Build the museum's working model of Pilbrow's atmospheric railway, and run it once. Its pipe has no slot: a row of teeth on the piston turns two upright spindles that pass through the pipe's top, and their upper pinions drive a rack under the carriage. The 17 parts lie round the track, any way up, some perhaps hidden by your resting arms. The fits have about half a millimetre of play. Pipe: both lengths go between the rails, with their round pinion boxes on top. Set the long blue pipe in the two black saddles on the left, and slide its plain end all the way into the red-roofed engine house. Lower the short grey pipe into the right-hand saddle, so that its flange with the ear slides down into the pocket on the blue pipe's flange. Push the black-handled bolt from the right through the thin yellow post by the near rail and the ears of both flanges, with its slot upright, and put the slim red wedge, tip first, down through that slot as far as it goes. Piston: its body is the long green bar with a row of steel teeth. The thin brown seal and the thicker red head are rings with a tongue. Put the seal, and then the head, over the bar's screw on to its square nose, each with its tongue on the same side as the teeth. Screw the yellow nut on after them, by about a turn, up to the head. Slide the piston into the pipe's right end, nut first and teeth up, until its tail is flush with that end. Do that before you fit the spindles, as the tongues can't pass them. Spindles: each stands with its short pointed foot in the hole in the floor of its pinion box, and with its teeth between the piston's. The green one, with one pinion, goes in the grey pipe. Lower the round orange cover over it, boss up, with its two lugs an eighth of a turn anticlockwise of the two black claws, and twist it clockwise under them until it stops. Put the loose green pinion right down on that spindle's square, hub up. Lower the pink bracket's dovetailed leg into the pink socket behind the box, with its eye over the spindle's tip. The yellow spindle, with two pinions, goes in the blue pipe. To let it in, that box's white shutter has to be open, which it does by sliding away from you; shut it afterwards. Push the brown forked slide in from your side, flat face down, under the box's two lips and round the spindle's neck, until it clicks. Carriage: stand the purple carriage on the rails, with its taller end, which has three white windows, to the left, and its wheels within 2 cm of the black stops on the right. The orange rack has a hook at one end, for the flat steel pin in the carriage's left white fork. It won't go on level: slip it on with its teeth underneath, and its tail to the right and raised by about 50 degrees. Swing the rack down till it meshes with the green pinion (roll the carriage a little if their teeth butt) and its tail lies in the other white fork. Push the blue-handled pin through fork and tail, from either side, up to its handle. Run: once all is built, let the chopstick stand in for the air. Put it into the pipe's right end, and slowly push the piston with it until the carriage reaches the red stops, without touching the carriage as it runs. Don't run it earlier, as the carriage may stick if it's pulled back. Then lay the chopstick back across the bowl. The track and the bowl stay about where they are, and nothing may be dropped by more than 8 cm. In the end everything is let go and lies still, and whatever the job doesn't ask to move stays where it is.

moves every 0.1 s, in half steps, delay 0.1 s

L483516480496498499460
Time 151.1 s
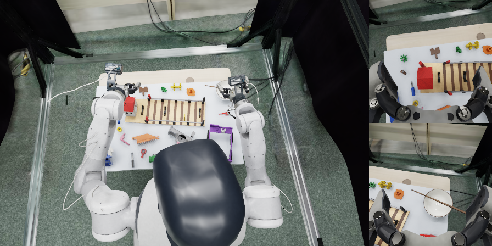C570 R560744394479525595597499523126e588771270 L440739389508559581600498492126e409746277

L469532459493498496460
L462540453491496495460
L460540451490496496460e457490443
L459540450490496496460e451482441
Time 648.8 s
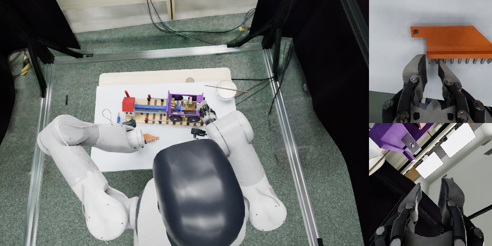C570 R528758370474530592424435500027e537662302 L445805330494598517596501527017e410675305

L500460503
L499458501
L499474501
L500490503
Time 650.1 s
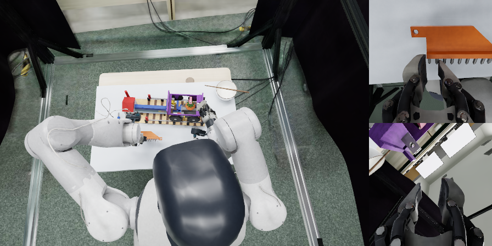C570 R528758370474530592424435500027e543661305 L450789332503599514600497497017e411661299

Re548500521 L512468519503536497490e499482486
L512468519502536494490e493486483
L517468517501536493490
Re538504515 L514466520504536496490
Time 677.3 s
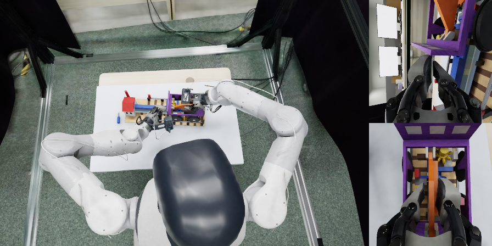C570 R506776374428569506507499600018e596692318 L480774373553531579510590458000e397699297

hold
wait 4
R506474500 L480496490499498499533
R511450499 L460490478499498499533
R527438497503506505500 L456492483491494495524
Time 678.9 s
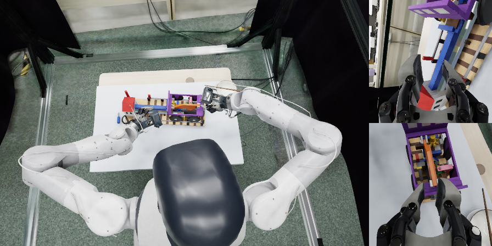C570 R527763370423560524527496596018e620688301 L465773368545545577530573439032e387694284

R529536486499508507500e517514483 L483494501493492493500
R525538490499510507500e513514488 L480496501491492495500
R532548491503514508500 L474498499485488492500
R542566483501516511500 L470496500484486491500
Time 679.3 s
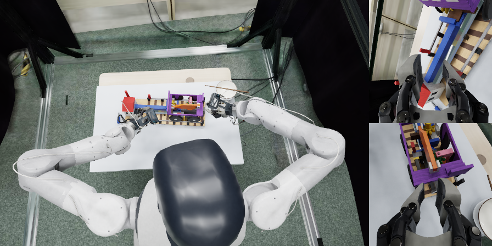C570 R534771368422554531535496594018e625693297 L461773367542550575539565435032e385693281

R525544487499508507500 L483496501491490495500
R511520494 L475496502488486492500
L463502497479480487500
L455502500477476487500
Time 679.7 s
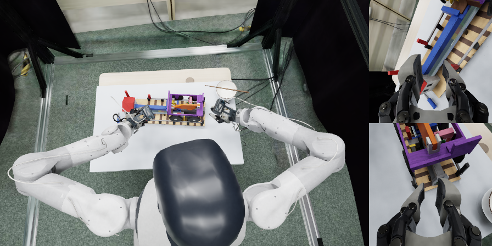C570 R538778366422552535539498592018e627697294 L456774366538556573550554432032e383693277

L455502500477476487500
L453502501478474489500e492506476
L453506501480472490500e492508479
L457512500479472487500
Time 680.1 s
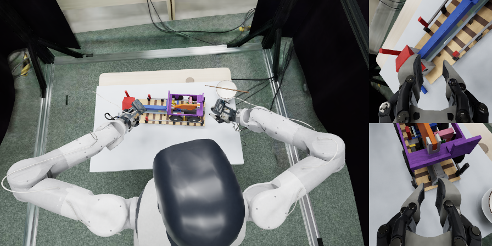C570 R538778366422552535539498592018e627697294 L447775365531566569566537435032e381692273

L457516497478472489500
L454516497480472490500
L456516498481472491500
L456520498481470491500
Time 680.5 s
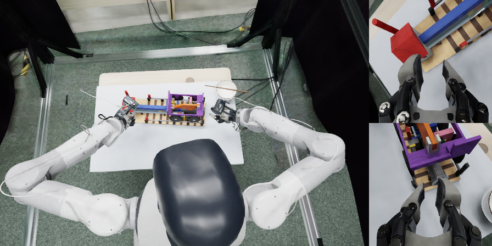C570 R538778366422551535539498592018e627697294 L439778364524574563581521445032e381693271

L459520498481468491500
L459522498483468493500
L460524500483468493500
L460526497483468493500
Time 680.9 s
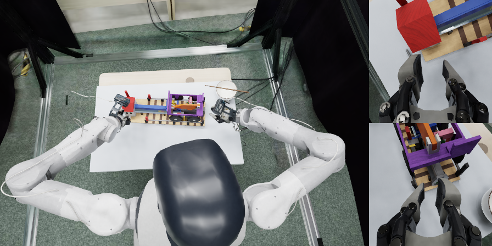C570 R538778366422551535539498592018e627697294 L431783363515581557593508463032e381693272

L460524497484468494500
L460526497484468494500
L462528498484468494500
L463528499484466497500
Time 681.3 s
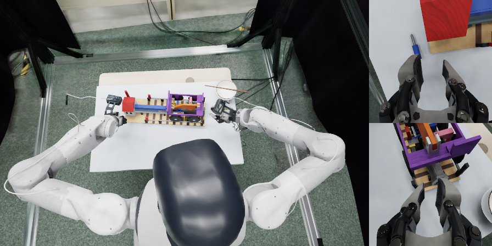C570 R538778366422551535539498592018e627697294 L424788363508587549599500485032e382694274

L464528498486464498500
L472528499489470498500
L476528500491478498500
L480522501494482498500e505520507
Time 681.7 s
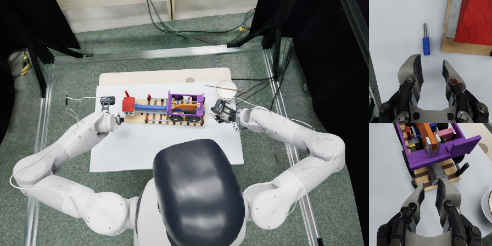C570 R538778366422551535539498592018e627697294 L418794362500591542600497508032e383696277

L486514501497488500500e501516501
L493514502
L497514503
L497516503
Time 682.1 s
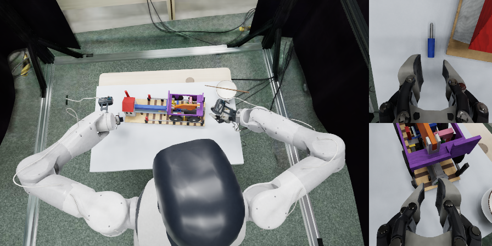C570 R538778366422551535539498592018e627697294 L416797363497592540599497515032e384699278

L497516503
L497516503
L496514502
L497510500
